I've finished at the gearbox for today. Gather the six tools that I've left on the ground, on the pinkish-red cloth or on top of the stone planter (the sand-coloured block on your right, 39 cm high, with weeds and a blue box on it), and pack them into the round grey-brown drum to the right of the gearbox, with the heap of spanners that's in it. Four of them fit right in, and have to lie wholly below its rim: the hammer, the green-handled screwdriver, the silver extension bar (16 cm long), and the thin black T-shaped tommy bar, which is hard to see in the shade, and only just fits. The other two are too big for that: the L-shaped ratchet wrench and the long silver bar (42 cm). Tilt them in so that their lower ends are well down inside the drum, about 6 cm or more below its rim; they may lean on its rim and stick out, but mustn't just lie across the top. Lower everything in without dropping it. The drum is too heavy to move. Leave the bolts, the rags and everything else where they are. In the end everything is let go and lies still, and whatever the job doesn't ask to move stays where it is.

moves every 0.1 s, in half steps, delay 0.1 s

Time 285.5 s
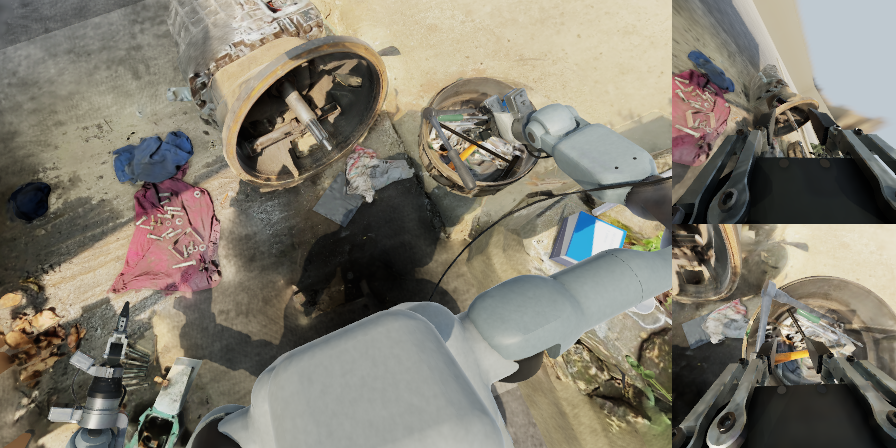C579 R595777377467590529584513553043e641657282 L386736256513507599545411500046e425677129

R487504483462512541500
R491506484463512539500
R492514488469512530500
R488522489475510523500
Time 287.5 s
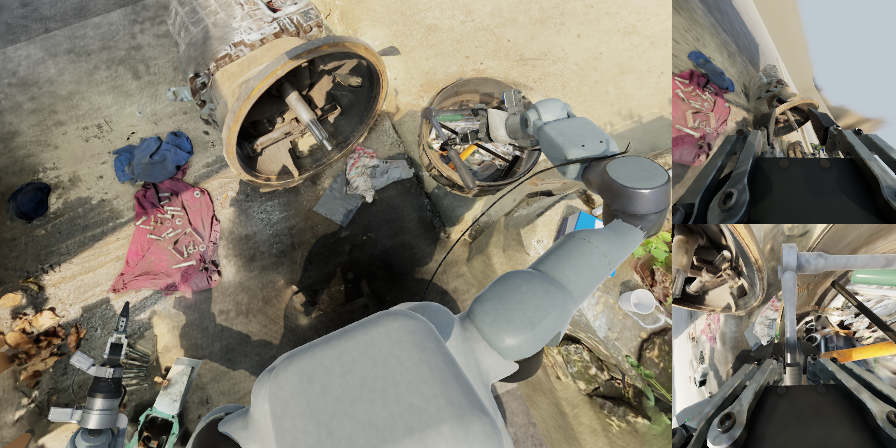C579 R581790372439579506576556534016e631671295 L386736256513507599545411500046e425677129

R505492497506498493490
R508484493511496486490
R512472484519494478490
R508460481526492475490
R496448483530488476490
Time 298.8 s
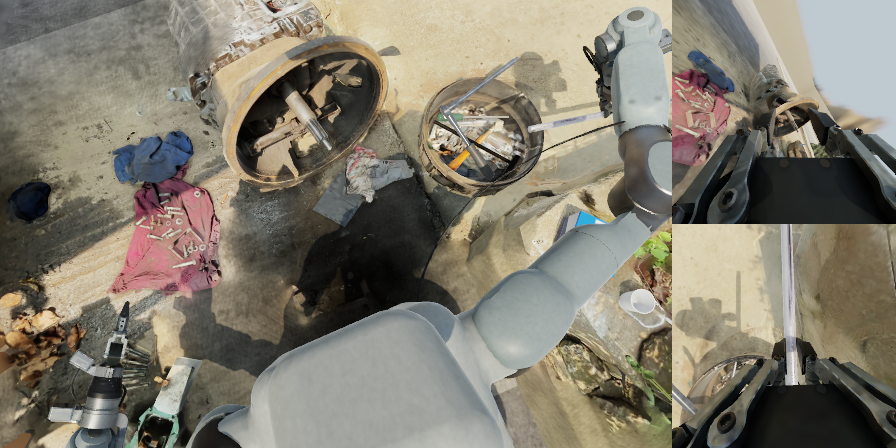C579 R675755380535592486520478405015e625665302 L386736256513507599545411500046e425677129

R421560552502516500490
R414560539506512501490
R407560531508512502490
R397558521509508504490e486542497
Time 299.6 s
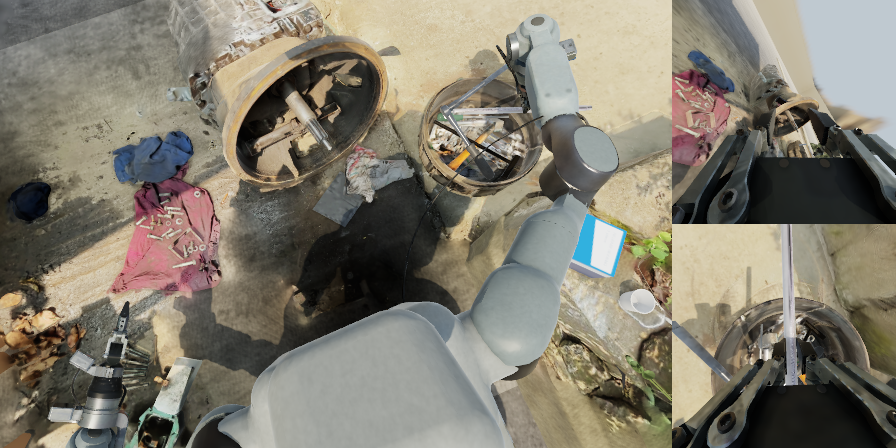C579 R631778391525596491507489401015e612680310 L386736256513507599545411500046e425677129

R375472483511498525490
R391450476511496527490e556502451
R397442476508494528490e549502451
R426446482507496522490
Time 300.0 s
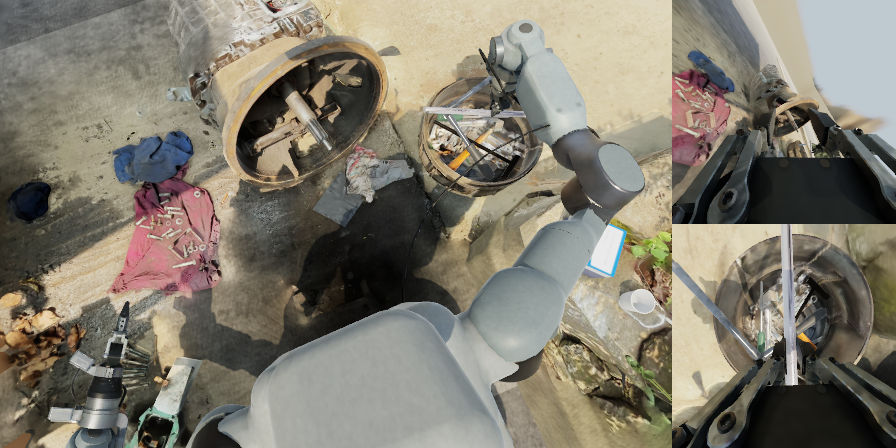C579 R609771385507600497510496401015e621679302 L386736256513507599545411500046e425677129

R454454488507496516490
R480474496505498507490
R495486503e503506495
R501494506e498510498
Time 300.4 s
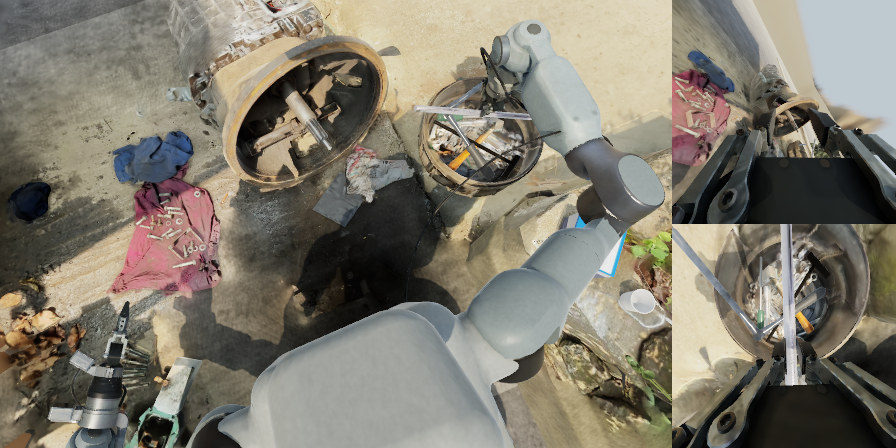C579 R603767383501600499512499401015e625678298 L386736256513507599545411500046e425677129

R497494505
R499492506
R501492504
R501494504
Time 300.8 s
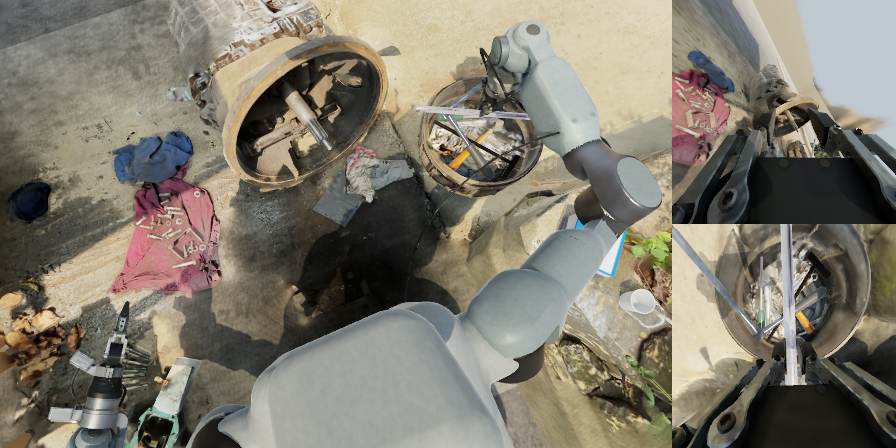C579 R603766383501600499511499401015e625679298 L386736256513507599545411500046e425677129

R501494504
R502498502
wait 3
R502528498
R504558499
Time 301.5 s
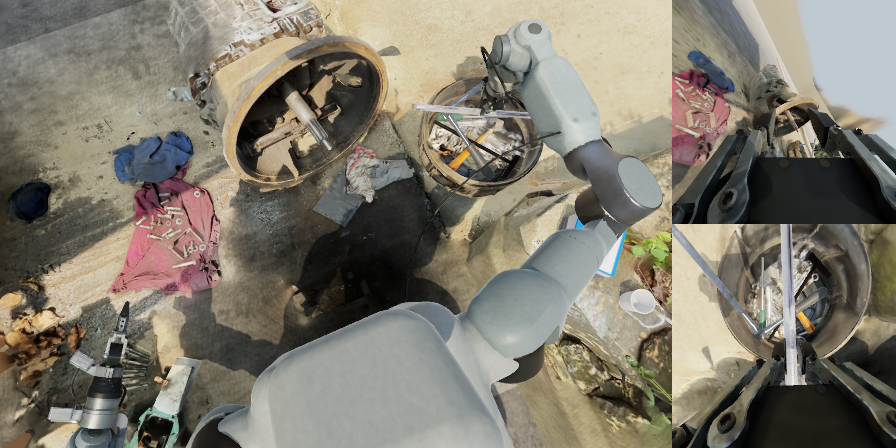C579 R603767384500600501511501401015e624681298 L386736256513507599545411500046e425677129

R504582493
R502590492e474552498
R502590492e470560498
R499588494
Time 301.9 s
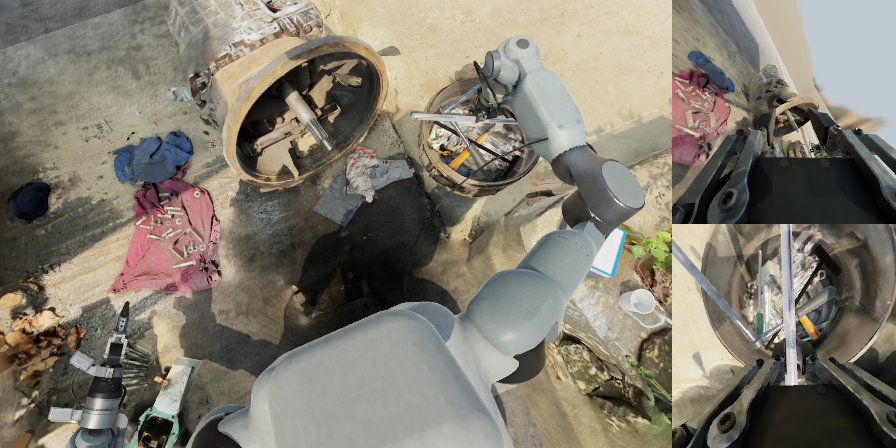C579 R603783384501600500512500401015e621687298 L386736256513507599545411500046e425677129

R499578496
R503570495
R503558495e472538498
R502548492e472538498
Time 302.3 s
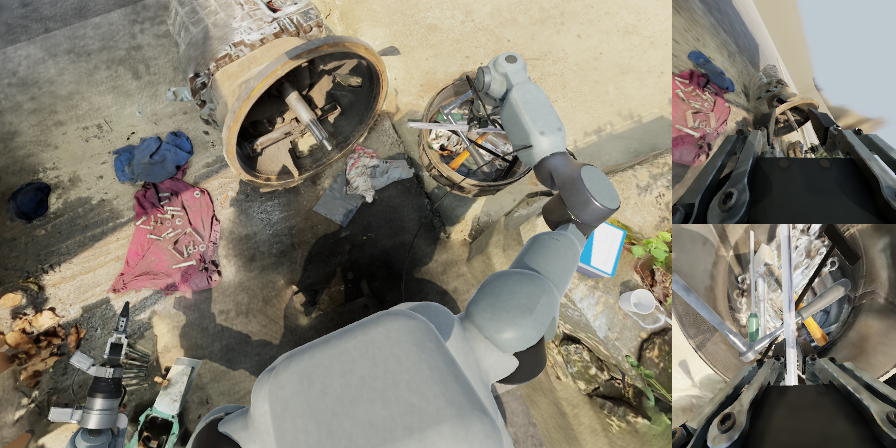C579 R604797384501600500512500401015e616694298 L386736256513507599545411500046e425677129

R495536495
R498528498
R500516498498500500517
R500508498498500500517
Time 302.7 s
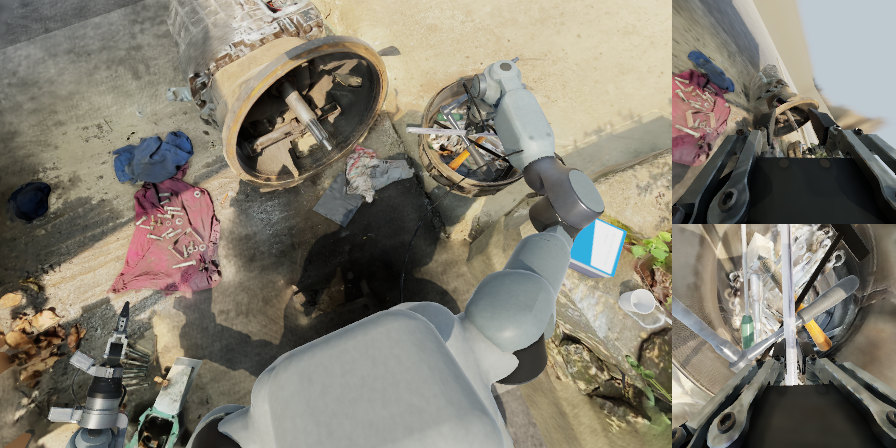C579 R604802383501600499511499401015e613698298 L386736256513507599545411500046e425677129

R496502499500500500514
R498508491498500500505
R498510491
R500508492
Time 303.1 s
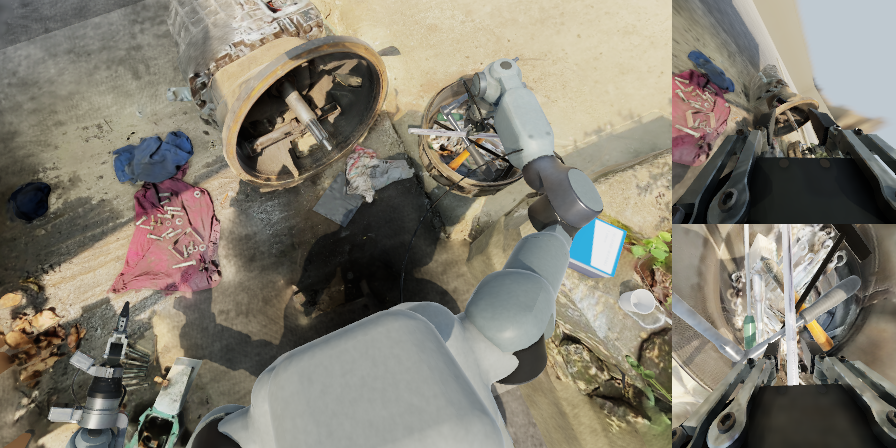C579 R604801384500600500511500401030e612698299 L386736256513507599545411500046e425677129

R497506493
R497504495
R499504496
R498502498
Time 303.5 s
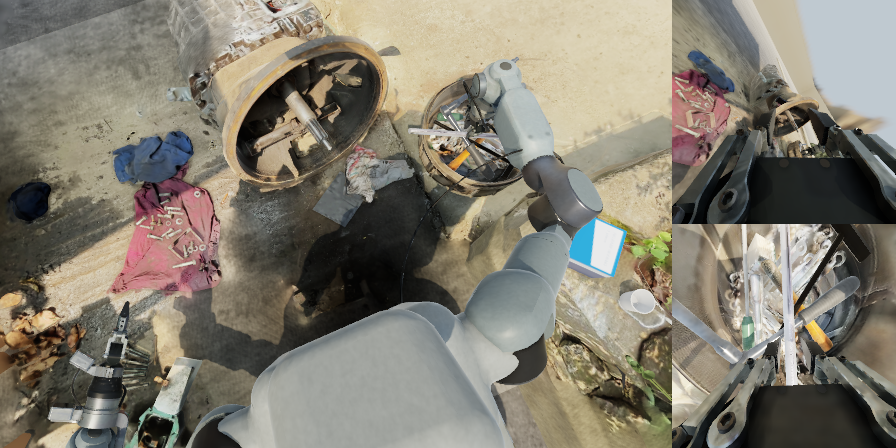C579 R604802384501600500511499401030e613698299 L386736256513507599545411500046e425677129

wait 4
R500470500
R498438500
R503398505
R501378506
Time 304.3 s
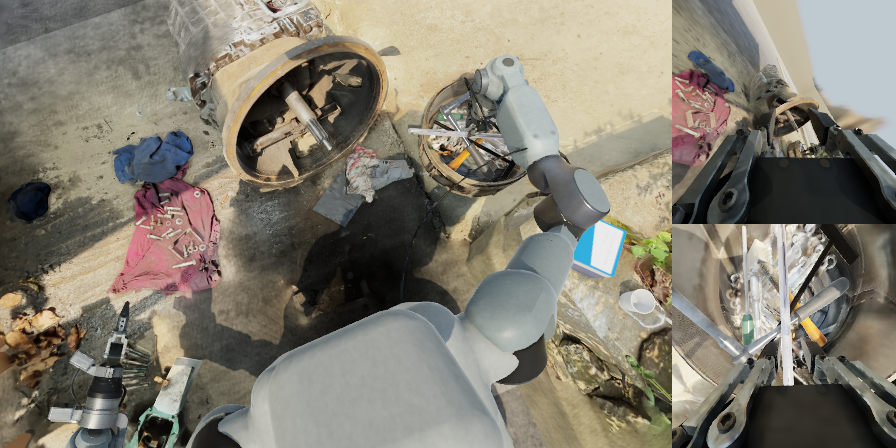C579 R603792382501600498511498401030e617694297 L386736256513507599545411500046e425677129

R527374506504498501540
R553380503504498501540
R574406500502500498535e540462478
R568430498502500500516e531472480
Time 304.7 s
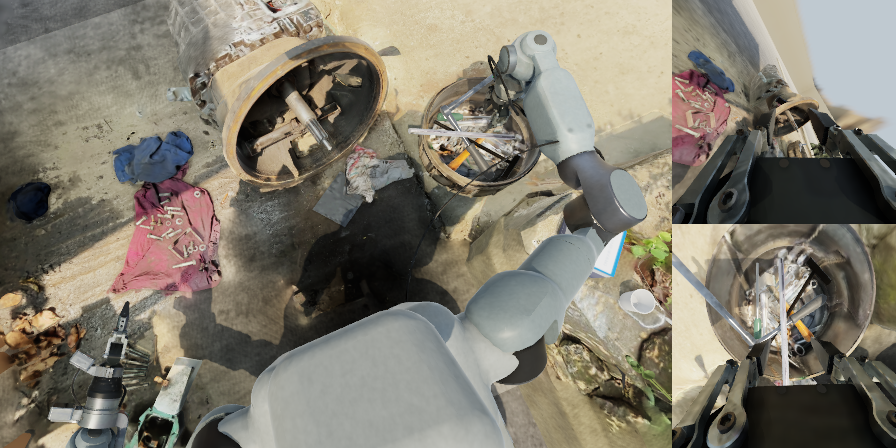C579 R613769382501600499511499401068e625686295 L386736256513507599545411500046e425677129

R548458496502500500506
R537470498
R516486499
R506496499
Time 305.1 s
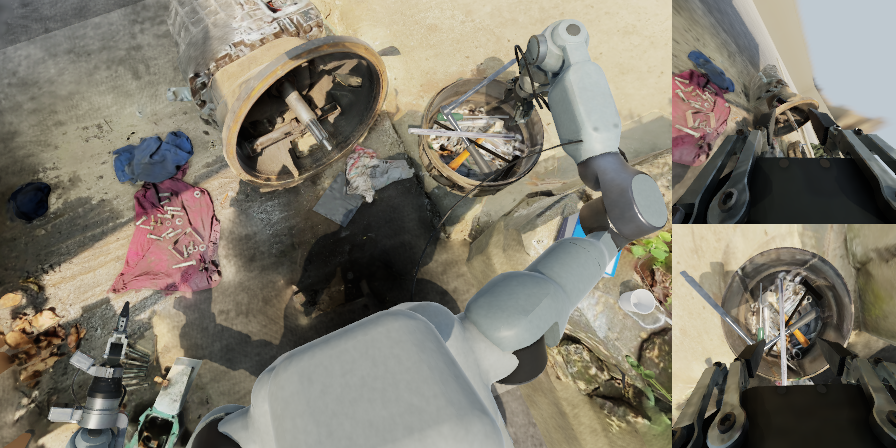C579 R620763382500600500511500401074e628682292 L386736256513507599545411500046e425677129

hold
hold
R502496502
R502496502
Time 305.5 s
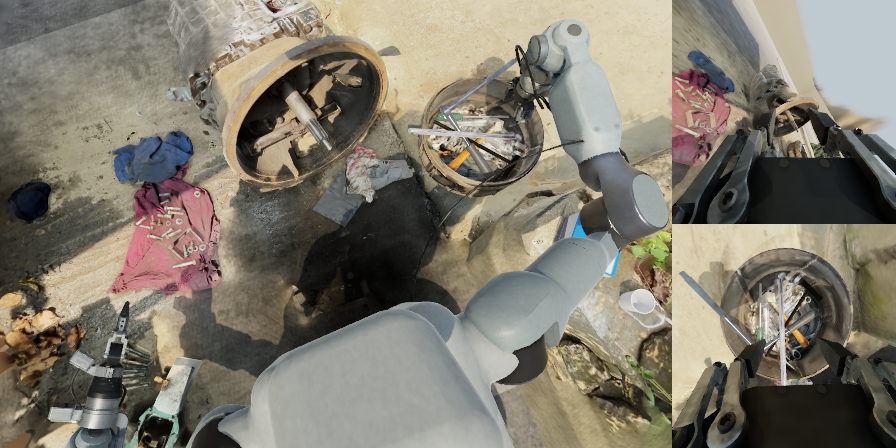C579 R620763381500600500511499401074e628682292 L386736256513507599545411500046e425677129

hold
hold
hold
hold
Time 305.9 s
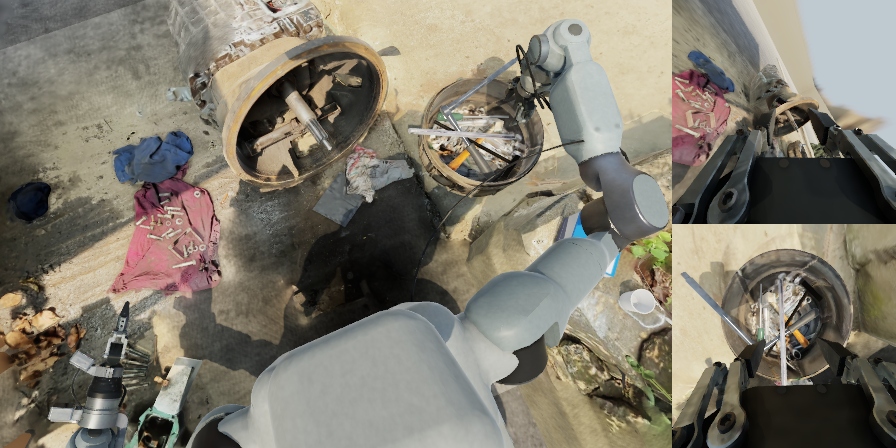C579 R620763382500600500511500401074e629682292 L386736256513507599545411500046e425677129

hold
hold
hold
hold
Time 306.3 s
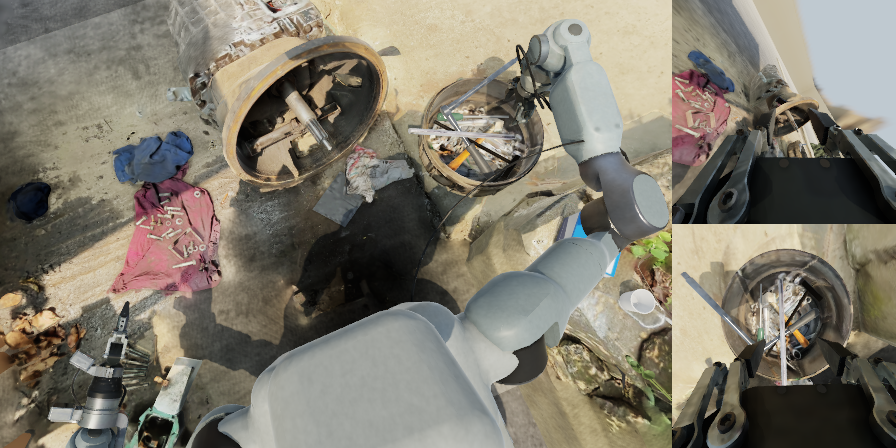C579 R620763382500600500511500401074e629682292 L386736256513507599545411500046e425677129

hold
hold
hold
hold
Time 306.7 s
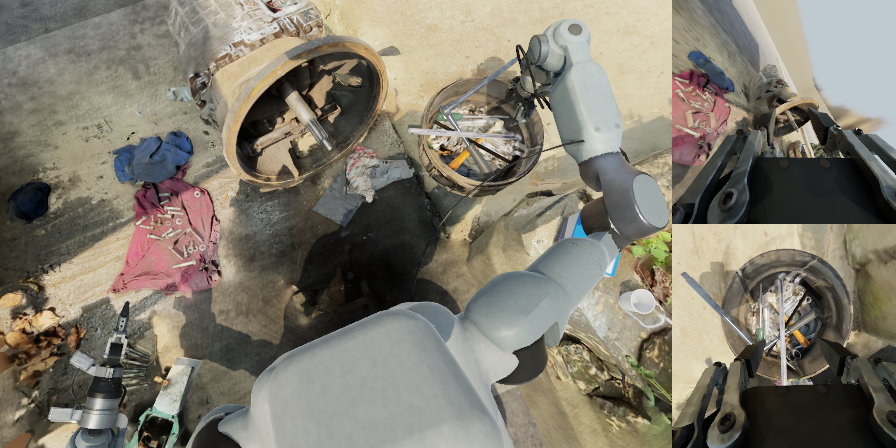C579 R620763382500600500511500401074e629682292 L386736256513507599545411500046e425677129

done
